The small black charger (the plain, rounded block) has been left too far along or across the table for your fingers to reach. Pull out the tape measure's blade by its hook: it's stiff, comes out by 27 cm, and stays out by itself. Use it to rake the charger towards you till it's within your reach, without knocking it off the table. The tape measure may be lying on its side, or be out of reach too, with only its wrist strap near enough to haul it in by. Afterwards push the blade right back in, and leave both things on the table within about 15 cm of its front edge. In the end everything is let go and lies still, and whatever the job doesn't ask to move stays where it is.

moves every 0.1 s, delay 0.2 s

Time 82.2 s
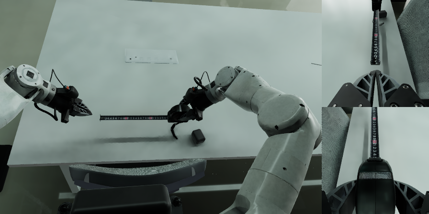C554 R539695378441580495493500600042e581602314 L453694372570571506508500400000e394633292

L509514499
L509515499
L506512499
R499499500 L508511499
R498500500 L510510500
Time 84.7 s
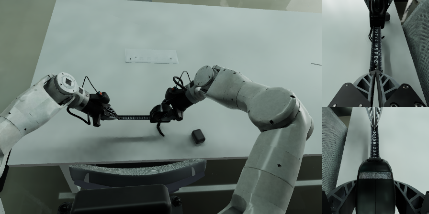C554 R519696377441581495493500600042e575599317 L479702374570571506508500400000e405639299

R488499498 L512500499
R488500498 L513500500
R486499498 L515500499
R487499498 L513500500
R488500498 L512500500
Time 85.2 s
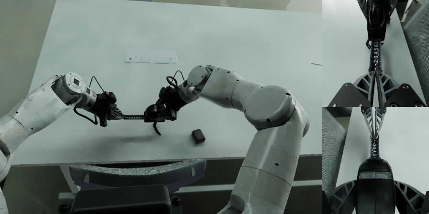C554 R514695377441581496493500600042e572599318 L485702375570571506508500400000e407640300

R489500498 L511500499
R490500499 L510500499
R491500498 L510500499
R492500498 L510500499
R493500499 L508501499
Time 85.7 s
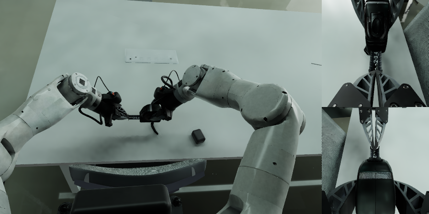C554 R509695376441580496493500600042e570598318 L489702375570571506508500400000e409640302

R493499499 L507501500
R494500499 L507501500
R494500499 L507501499
R494500499 L506500499
R494499498 L506500499
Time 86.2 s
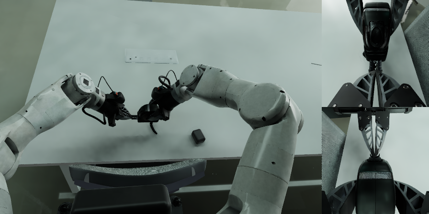C554 R508695376441581496493500600042e570598319 L492702375570571506508500400000e411641302

R494499498 L507500499e504506500
R495499499 L507500499e504506500
R495499500 L508500499
R495499500 L507500499
R495499500 L507500499
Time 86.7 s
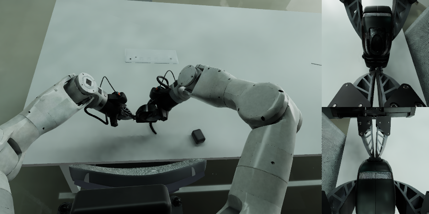C554 R506695376441581495493500600042e569598319 L494702375570571506508500400000e412642303

R495499500 L507500500
R496499500 L505500499
R497499499 L504500499
R497499499 L504499499
R497499499 L504499499
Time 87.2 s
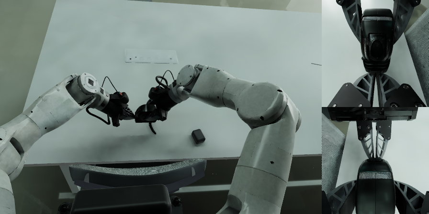C554 R505696376441581496493500600042e568598319 L495703375570572506508500400000e413642303

R497499499 L504499498
R497499499 L504499498
R497499499 L504499499
R497499500 L504499499
R498499500 L498498499
R498499499 L492497498
R498499499 L489497498
R499501499 L487498500
R499502500 L485498500
R498503499 L484497501
R497503498 L484497501
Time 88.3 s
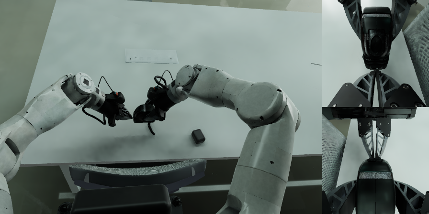C554 R504695376440580495492500600042e568598319 L490702375570571505507500400000e410642302

R497504498 L485497501
R497503498 L484497501
R497504498 L484497501
R498503499 L488498501
R496504497 L488498501
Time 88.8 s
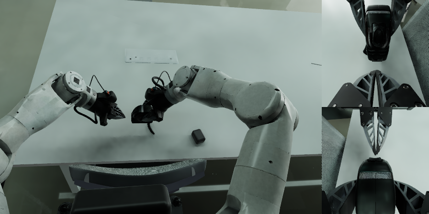C554 R502696375440580495492500600042e567598320 L483701375570571505507500400000e407641300

R493506496 L486497501
R490507495 L483497502e494503494
R490507495 L483497501e495503494
R490507495 L484499500
R490507495 L483499500
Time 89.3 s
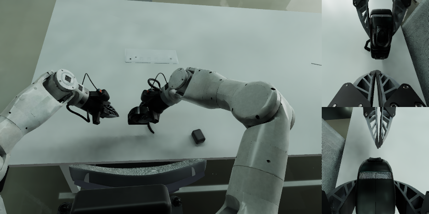C554 R497698374440580496492500600042e565599320 L476700375570571505507500400000e405640298

R490507495 L483499501
R491506495 L485498501
R491507495 L485498501
R490508495 L484498501
R490509495 L482498501
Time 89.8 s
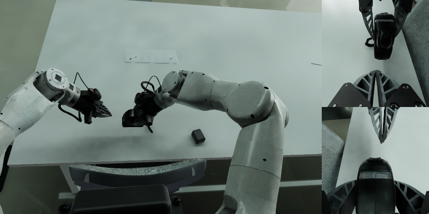C554 R492700372440580496493500600042e563600321 L470699375570571505507500400000e402640297

R489509495 L483497501
R489509495 L483497501
R490509495 L484497501
R490509495 L483497501
R491508496 L485497501
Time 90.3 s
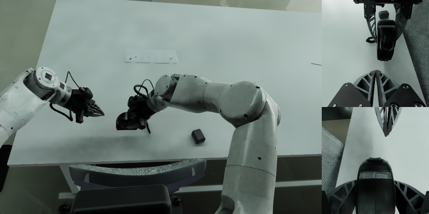C554 R486704370440580496492500600042e559602323 L462699375570571505507500400000e400639295

R491508496 L485497502
R492509497 L484497501
R492510496 L483497501
R491511496 L483497501
R491510497 L483497501
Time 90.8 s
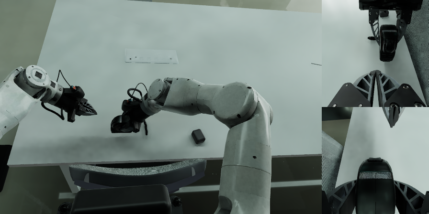C554 R481707368440580495492500600042e556604324 L455698375570571505507500400000e399638294

R491510497 L483497501
R492510496 L483497501
R493509496 L485497501
R493509497 L485497501
R493509498 L485497501
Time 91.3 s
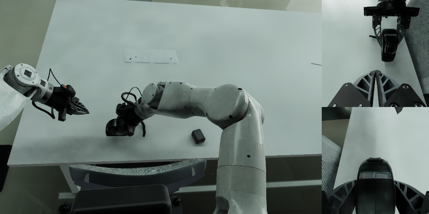C554 R476711366440580495492500600042e553607324 L448697375570571505507500400000e398637294

R494509498 L484498501
R495508498 L486498501
R496507498 L487497501
R496506498 L488497501e497492500
R497506499 L489498501e497491500
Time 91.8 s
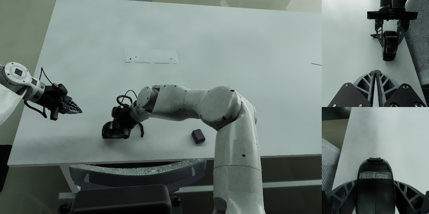C554 R472714365440580495492500600042e550610325 L441696375570571505507500400000e397635294

R497505499 L488500500
R498505499 L490500500
R498505499 L491499499
R499504500 L492499499
R499504500 L493499500
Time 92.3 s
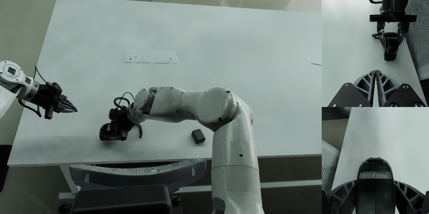C554 R470716364440580495492500600042e549611325 L437695375570571505507500400000e397633294

R499505500 L493500500
R499505500 L494500500
R499505500 L495499500e499493501
R499505500 L496499500e499492502
R499505499 L493500500
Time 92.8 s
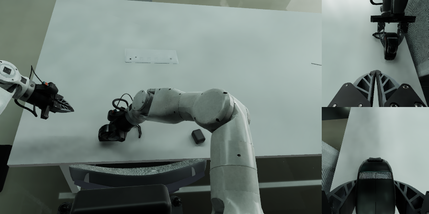C554 R469718364440580495492500600042e547612325 L435695375571570505507500400000e397633294

R499505499 L492500500
R499504500 L493499500
R500505500 L494500499
R500504500 L496500499
R501504501 L497500500
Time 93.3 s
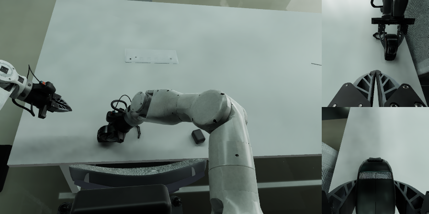C554 R468719364440580495492500600042e546614325 L433695375570571505507500400000e397631295

R502504501 L498500500
R502504501
R502503500 Le499495501
R502502501 Le499495501
R502502500 L498501500
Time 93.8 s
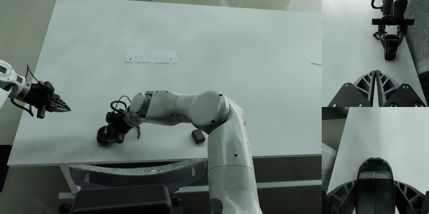C554 R467720364440580495492500600042e546615325 L432695375571571505508500400000e397631295

R502502500
R502502500
R502501500
hold
hold
